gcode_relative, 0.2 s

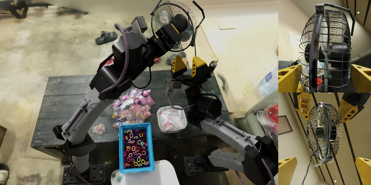R 284 -162 488, 60 25 76, -69 -32 65, 94. L 324 -86 564, 74 -67 0, -37 -41 83, 75. Camera -109 25 935, 52 -2 -85, -8 -100 -2

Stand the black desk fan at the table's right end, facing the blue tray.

T1 G91 G1 X-0.1 Y0.3 Z-0.2 A0.0 B-0.1 C0.0 S94.0
T2 G91 G1 X-0.1 Y0.4 Z0.2 A0.0 B0.0 C0.0 S34.4
